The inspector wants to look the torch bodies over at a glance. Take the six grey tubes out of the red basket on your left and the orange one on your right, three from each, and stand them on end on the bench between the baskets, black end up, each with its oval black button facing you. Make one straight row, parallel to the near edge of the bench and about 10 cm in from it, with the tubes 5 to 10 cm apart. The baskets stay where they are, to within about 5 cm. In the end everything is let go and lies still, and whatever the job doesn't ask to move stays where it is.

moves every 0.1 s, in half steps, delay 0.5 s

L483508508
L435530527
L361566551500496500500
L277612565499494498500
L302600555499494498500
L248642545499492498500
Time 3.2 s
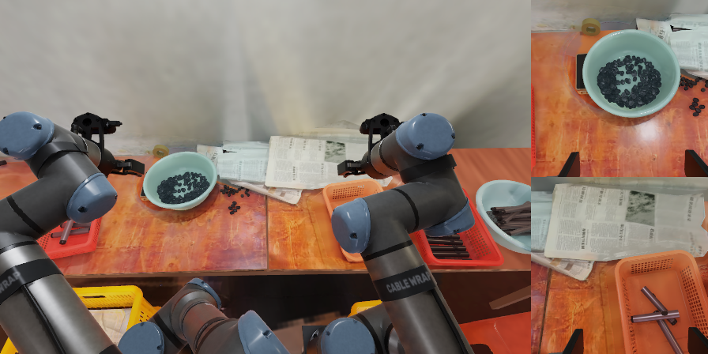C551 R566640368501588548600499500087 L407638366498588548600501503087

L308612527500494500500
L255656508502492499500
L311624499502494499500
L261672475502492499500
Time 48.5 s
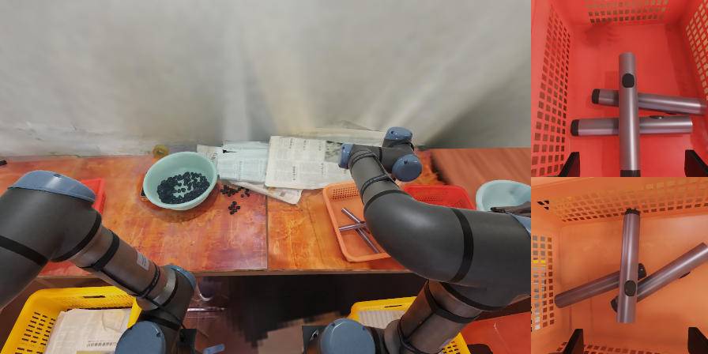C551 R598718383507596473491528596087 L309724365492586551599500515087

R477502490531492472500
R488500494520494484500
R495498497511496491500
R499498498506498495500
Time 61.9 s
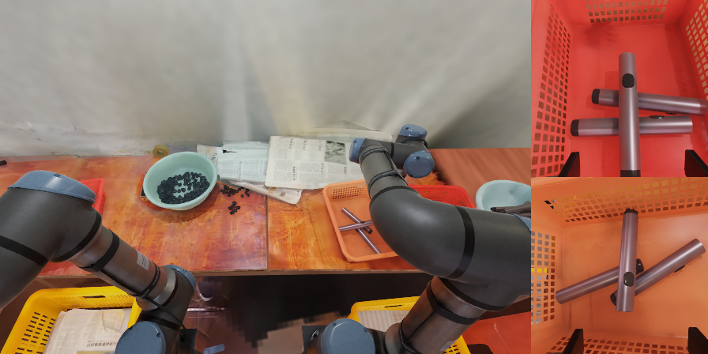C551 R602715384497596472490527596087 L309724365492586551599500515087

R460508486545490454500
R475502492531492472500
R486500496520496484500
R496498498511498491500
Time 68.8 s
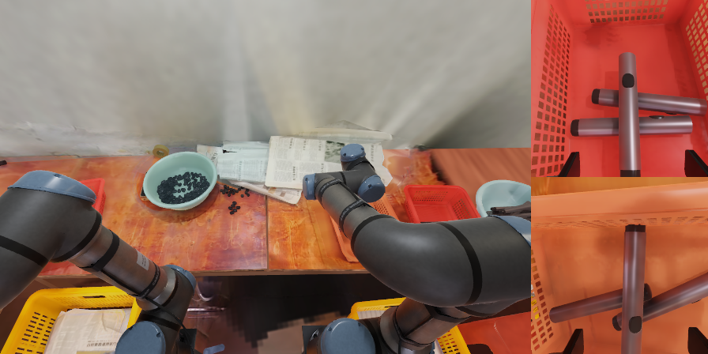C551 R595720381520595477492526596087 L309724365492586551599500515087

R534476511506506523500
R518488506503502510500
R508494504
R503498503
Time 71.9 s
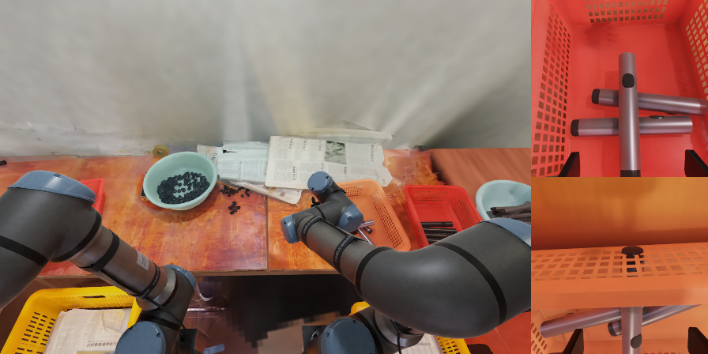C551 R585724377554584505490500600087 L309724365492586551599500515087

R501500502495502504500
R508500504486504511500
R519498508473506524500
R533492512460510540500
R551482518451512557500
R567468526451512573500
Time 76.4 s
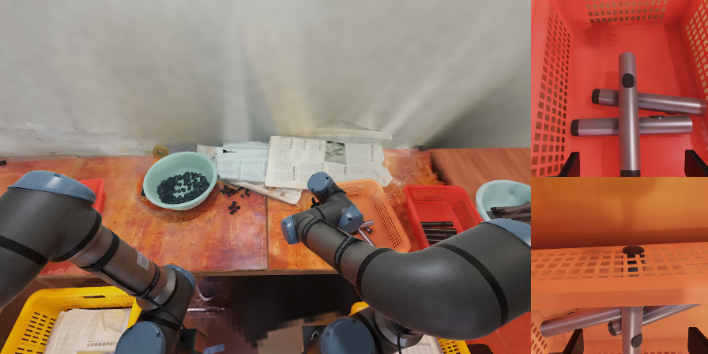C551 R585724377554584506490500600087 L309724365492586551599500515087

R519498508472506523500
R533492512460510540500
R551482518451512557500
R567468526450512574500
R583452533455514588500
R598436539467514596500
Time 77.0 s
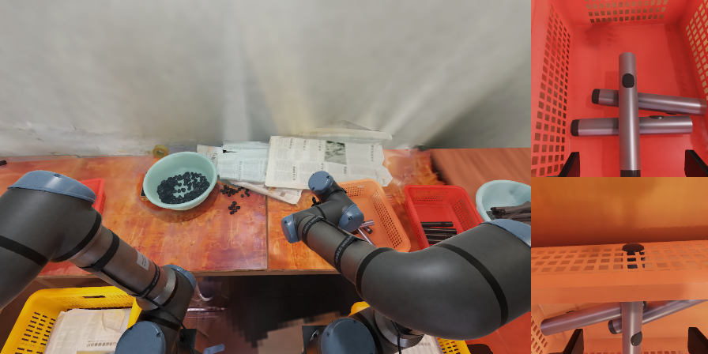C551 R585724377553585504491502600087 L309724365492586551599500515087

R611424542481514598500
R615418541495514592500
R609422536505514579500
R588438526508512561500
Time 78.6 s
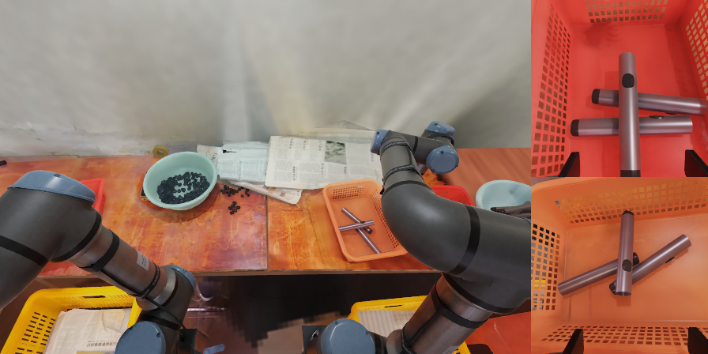C551 R612707387473594477488521597087 L309724365492586551599500515087

R446540484492492468500
R421556476491490448500
R402570468496486428500
R395576462505486414500
R395574459518486405500
R403564460533486404500
R414550464547486408500
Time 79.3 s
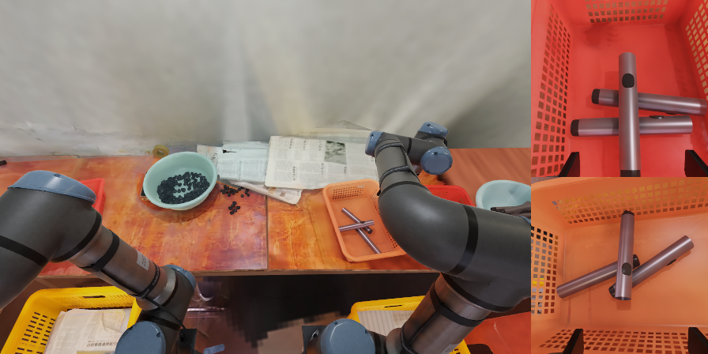C551 R608710386481595474489524596087 L309724365492586551599500515087

R428534471554486420500
R444520478554488436500
R460510486546490455500
R475502492531492472500
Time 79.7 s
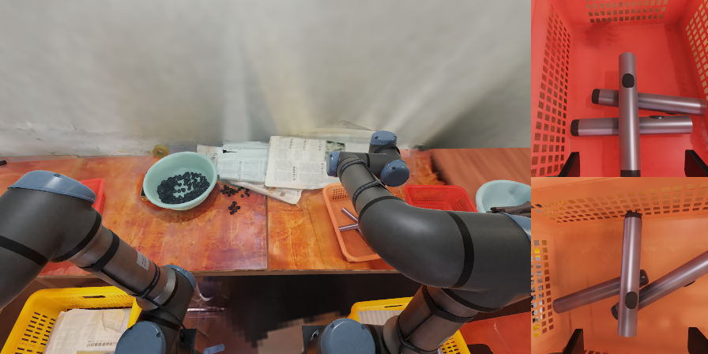C551 R597719382512596474491527596087 L309724365492586551599500515087

R488500494520496484500
R496498498511498491500
R499498498505498496500
hold
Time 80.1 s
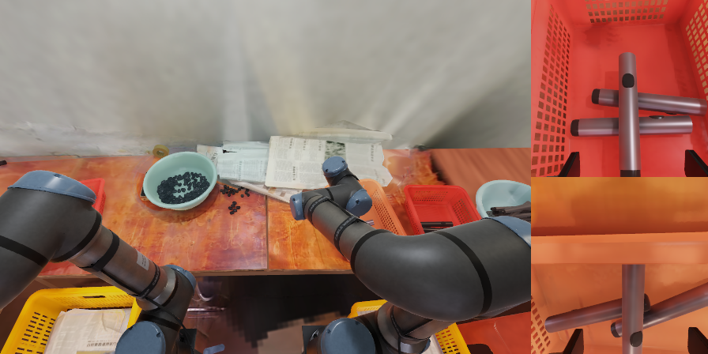C551 R587724378545589494493510599087 L309724365492586551599500515087

hold
hold
hold
hold
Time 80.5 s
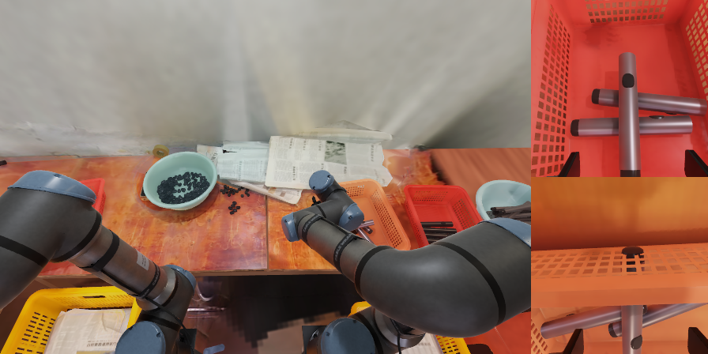C551 R585724377553585504491501600087 L309724365492586551599500515087

hold
hold
R504500502497502503500
R511500504488504510500
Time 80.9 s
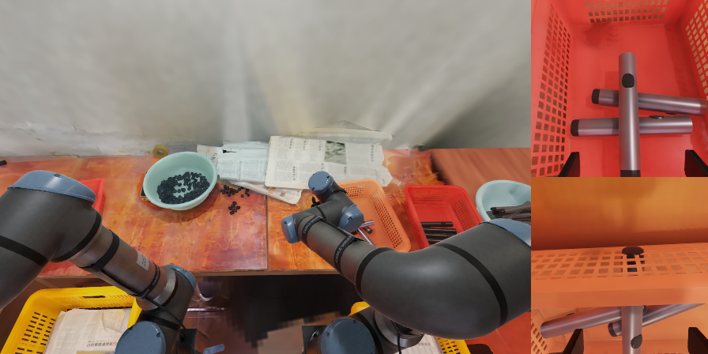C551 R585724377553584505490500600087 L309724365492586551599500515087

R522496508474506521500
R533492512459510538500
R549482519451512557500
R565468527450514574500
R583452533455514588500
R598436539467514596500
R611424542481514598500
R614418539495514592500
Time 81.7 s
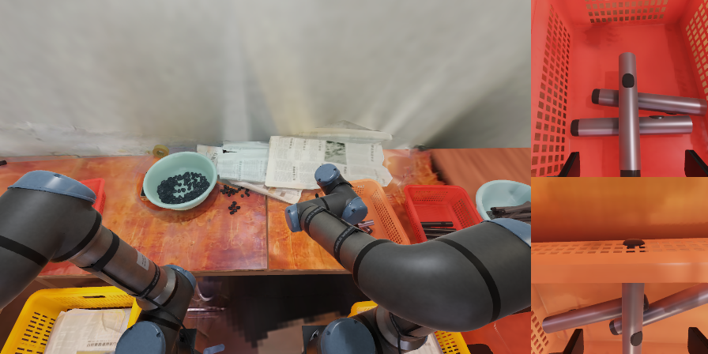C551 R587724378547588496492509599087 L309724365492586551599500515087

R607422534505514579500
R588436526508512561500
R561456518509508539500
R537474511506506523500
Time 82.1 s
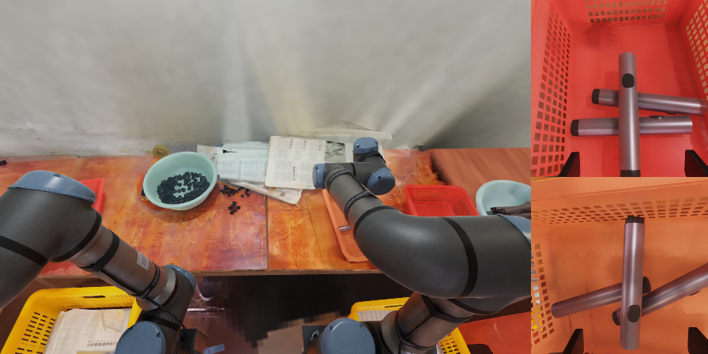C551 R598718382510596474491527596087 L309724365492586551599500515087

R518486506503504513500
R508494504501502507500
R503498503
hold
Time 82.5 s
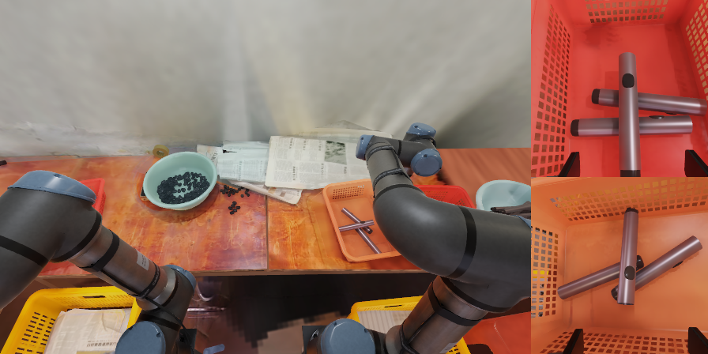C551 R609710386481595474488524596087 L309724365492586551599500515087

hold
hold
hold
hold
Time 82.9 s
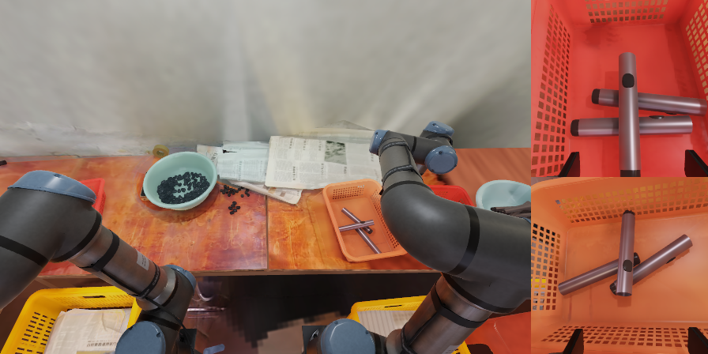C551 R612707387474594476488521597087 L309724365492586551599500515087

hold
R493504498499500496500
R474518493497496484500
R447538486494494467500
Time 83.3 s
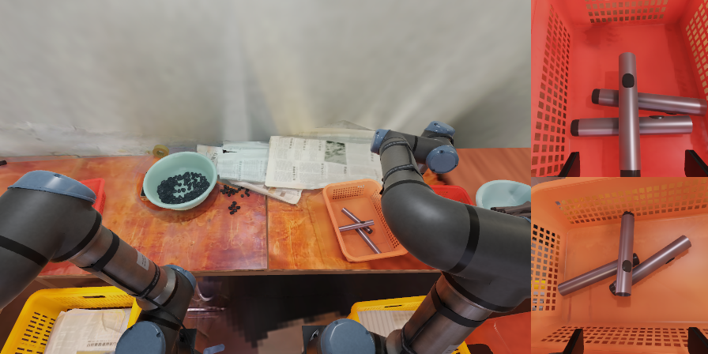C551 R612707387473593476488521597087 L309724365492586551599500515087

R423556475493490447500
R402570468496488428500
R395576462505486414500
R395574459518486405500
R402564461533486404500
R414550464545486409500
R428534471554486420500
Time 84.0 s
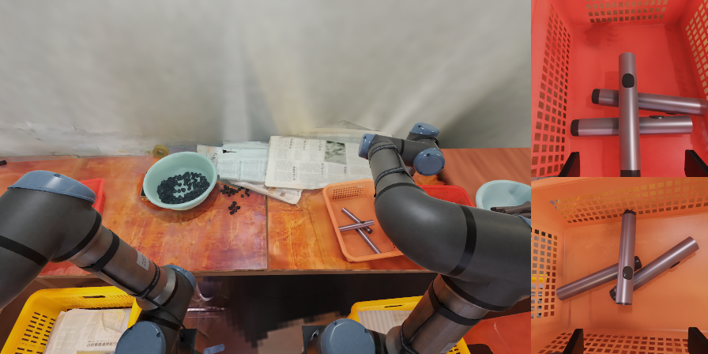C551 R605713385488595473489526596087 L309724365492586551599500515087

R444520478554486436500
R462510485546490455500
R477504490531492472500
R488500494520496484500
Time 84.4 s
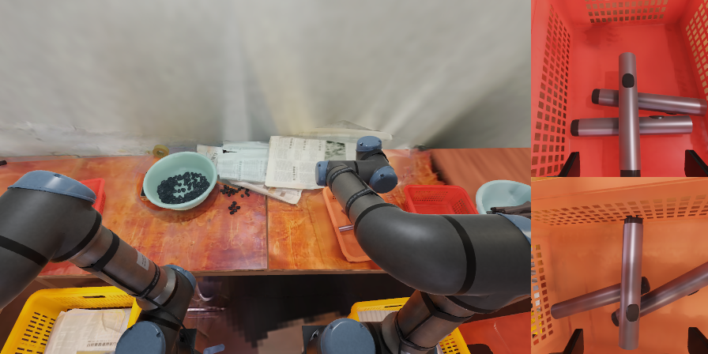C551 R594721381522595478493524597087 L309724365492586551599500515087

R495498497511498491500
R499498498506498495500
hold
hold
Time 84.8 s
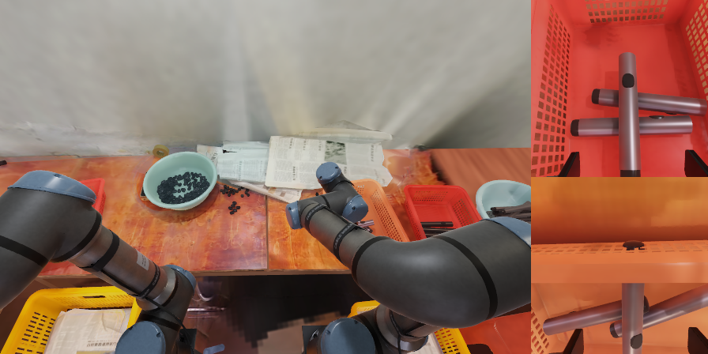C551 R586724378550586500492504600087 L309724365492586551599500515087

hold
hold
hold
hold
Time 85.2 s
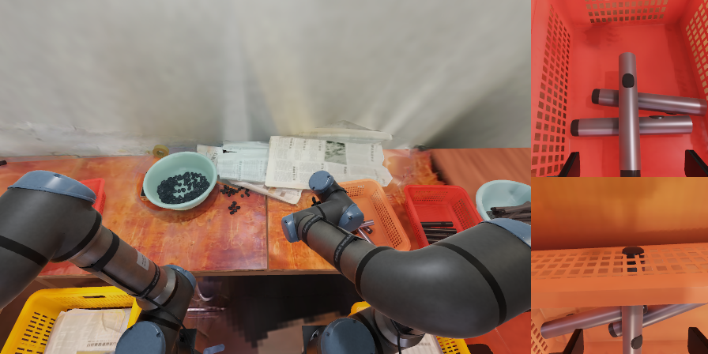C551 R585724377553585505491500600087 L309724365492586551599500515087

hold
R501500502495502504500
R508500504486504511500
R519496508473506524500
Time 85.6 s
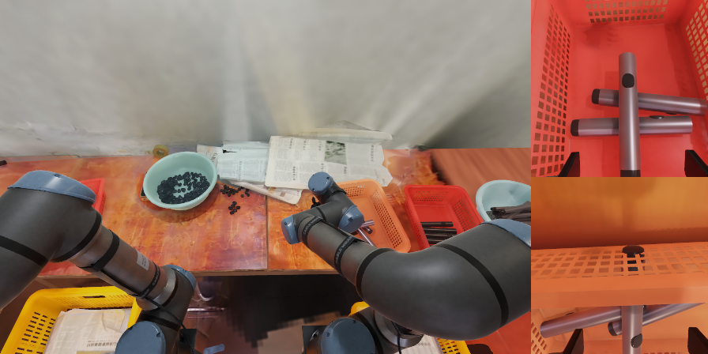C551 R585724377554584506490500600087 L309724365492586551599500515087

R533492512460510540500
R549482519451510557500
R567468526451512573500
R583452533457512586500
R598436539466514595500
R611424542480514596500
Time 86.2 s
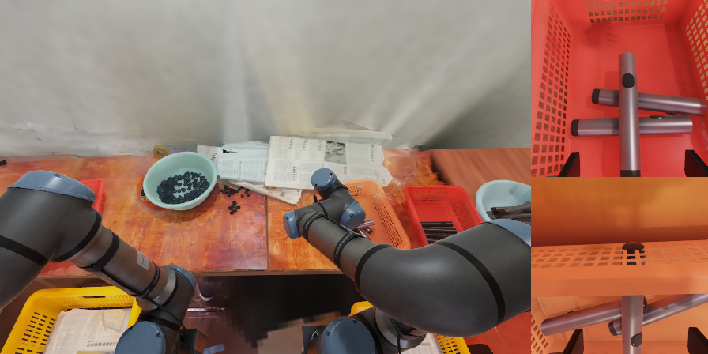C551 R586724378549587499492506599087 L309724365492586551599500515087

R615418541493514590500
R607422534505514579500
R588436526508512561500
R559456516509508539500
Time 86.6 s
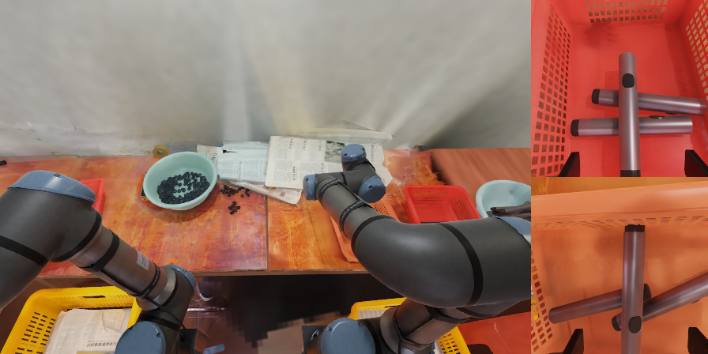C551 R593721380525595480492523597087 L309724365492586551599500515087

R536474509506506523500
R518488506502502512500
R508494504
hold
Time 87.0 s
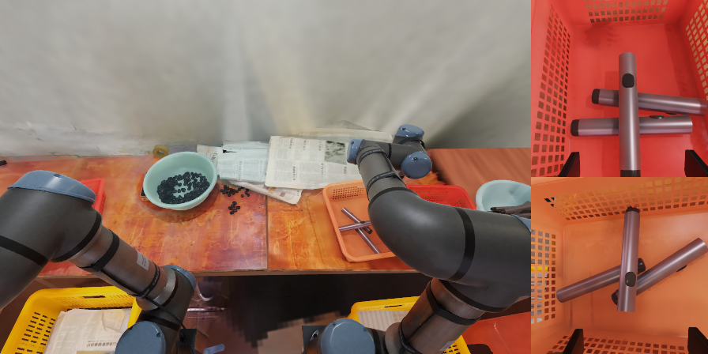C551 R606712385487595473488525596087 L309724365492586551599500515087

hold
hold
hold
hold
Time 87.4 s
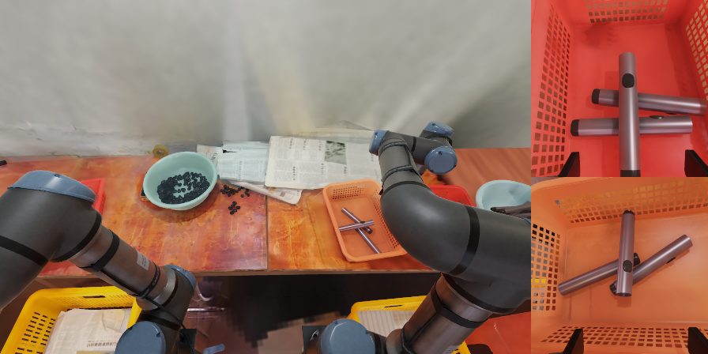C551 R612707387474594476488521597087 L309724365492586551599500515087

hold
hold
R490506498499500496500
R474520493497498484500
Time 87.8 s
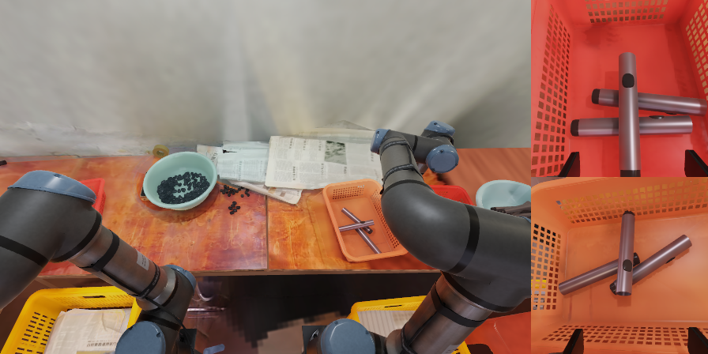C551 R612707387473593476488522597087 L309724365492586551599500515087

R446540484494494467500
R421556476493490447500
R402570468496486428500
R395576462505486414500
R395574459518486405500
R403564460533486404500
R414548464548486410500
R429534470554486420500
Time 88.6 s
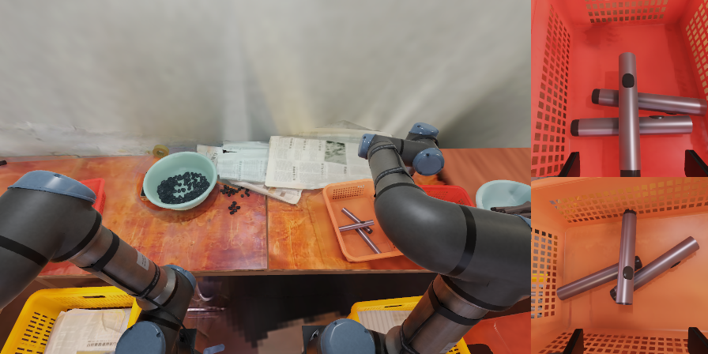C551 R605713385488595473489526596087 L309724365492586551599500515087

R444520478555486438500
R460510486546488455500
R477502493531492472500
R489500496520496484500
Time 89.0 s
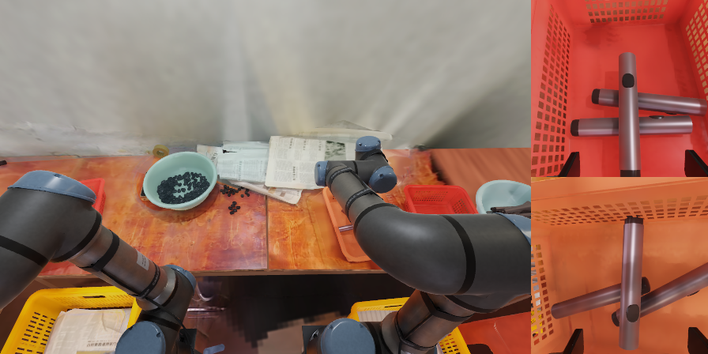C551 R593721381523595478493525597087 L309724365492586551599500515087

R496498498511498491500
R499498498506498495500
hold
hold
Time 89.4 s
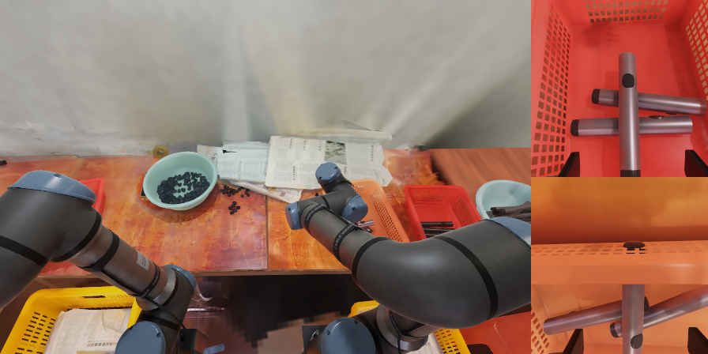C551 R585724378551586501491504600087 L309724365492586551599500515087

hold
hold
hold
hold
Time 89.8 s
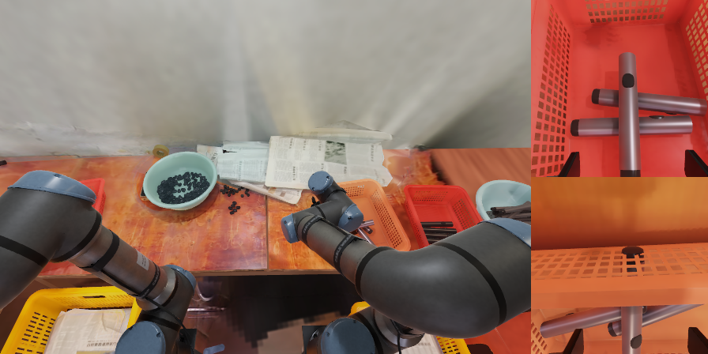C551 R585724377554584505490500600087 L309724365492586551599500515087

hold
R503500500495502504500
R510500502486504511500
R521498506472508523500
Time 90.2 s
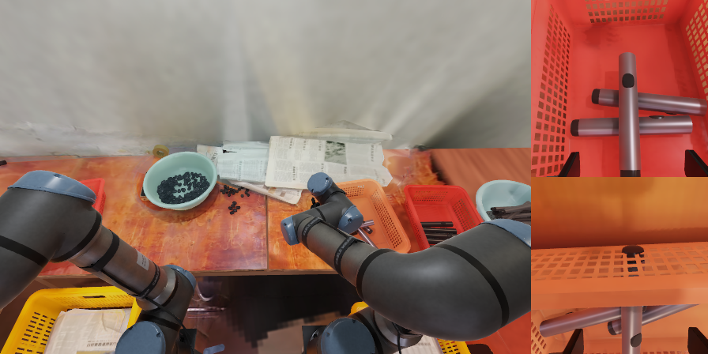C551 R585724377554584506490500599087 L309724365492586551599500515087

R533492512460510540500
R549482519451512557500
R565468527450512574500
R583452533455514588500
R598436539467514596500
R611424542481514598500
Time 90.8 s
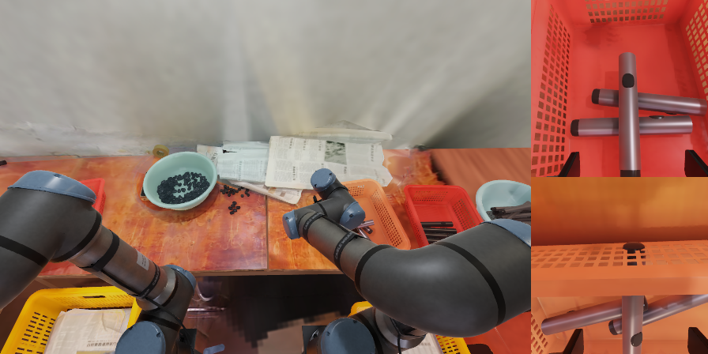C551 R586724378549587498492507599087 L309724365492586551599500515087

R615418541495514592500
R609422536505514579500
R588436526508512558500
R559458516507508538500
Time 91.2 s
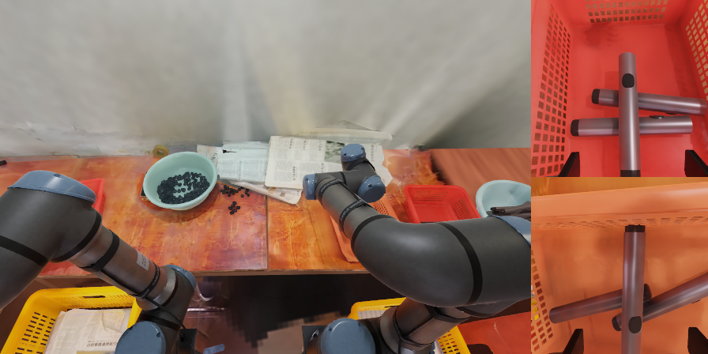C551 R595720381520595477492525596087 L309724365492586551599500515087

R536476509505504522500
R517488505503502510500
R507496502
hold
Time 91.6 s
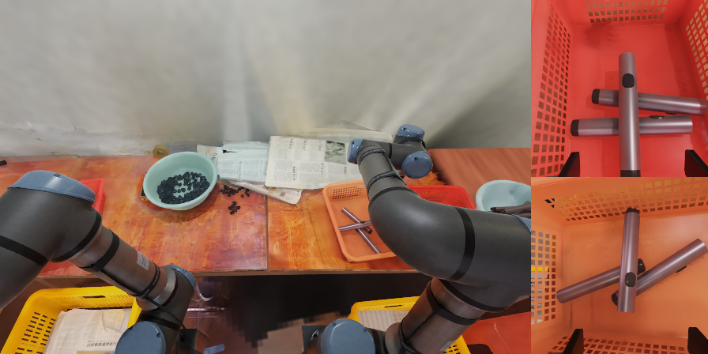C551 R608710386483595474488524596087 L309724365492586551599500515087

hold
hold
hold
hold
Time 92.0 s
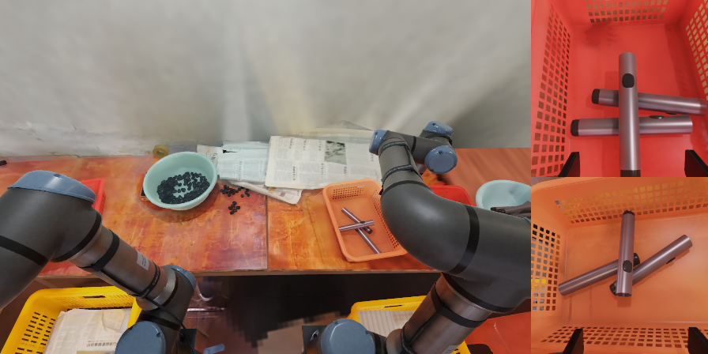C551 R612707387474594476488521597087 L309724365492586551599500515087

R492506499499500496500
R474520493496496485500
R447538486492494468500
R423556475491490448500
R402570468496488428500
R393576460505486414500
R395572459518486405500
R403562460533486404500
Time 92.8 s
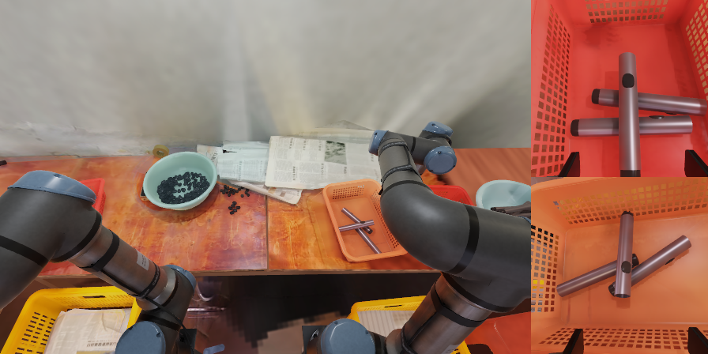C551 R610709387476594475488522597087 L309724365492586551599500515087

R415548466545486409500
R429534473554486420500
R444520478554488436500
R460510486546490455500
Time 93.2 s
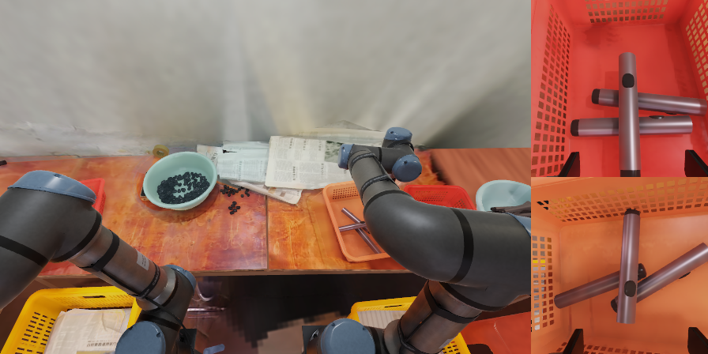C551 R600717383502596473490527596087 L309724365492586551599500515087

R477502490531492472500
R488500494520494484500
R495498497511496491500
R499498498505498496500
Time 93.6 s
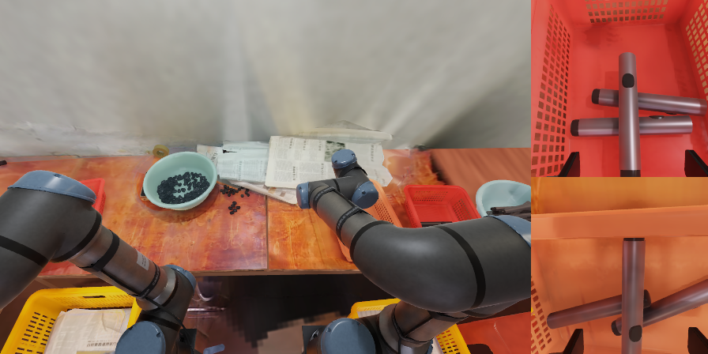C551 R588724379543590491493513599087 L309724365492586551599500515087

hold
hold
hold
hold
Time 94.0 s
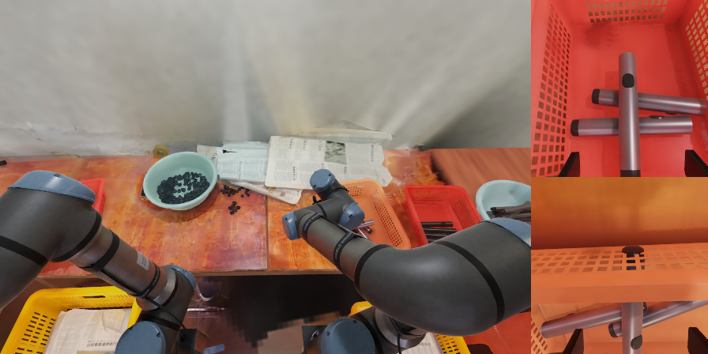C551 R585724377553585504491501600087 L309724365492586551599500515087

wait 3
R503500500497502503500
R510500502488504510500
R521496506474506521500
R533492512459510538500
R549482519453512556500
R565468527451512573500
R582452534455514588500
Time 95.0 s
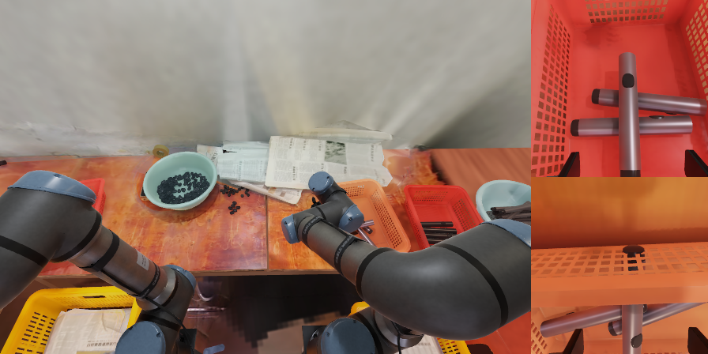C551 R585724377553585505490501600087 L309724365492586551599500515087

R597436540467514596500
R609424543481514598500
R615418541495514592500
R609422536505514579500
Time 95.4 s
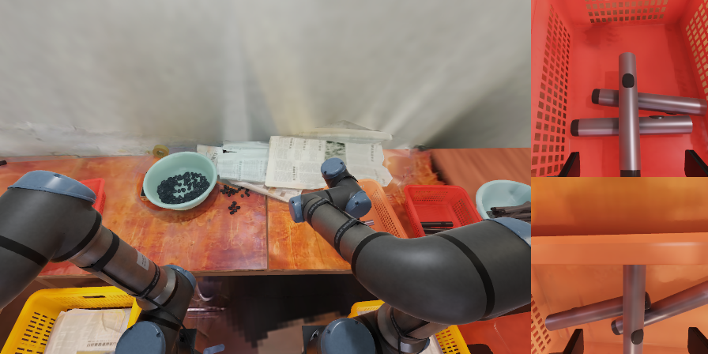C551 R590723379538592487493517598087 L309724365492586551599500515087

R588436526508510561500
R561456518509508539500
R534474511506504523500
R518488506504502512500
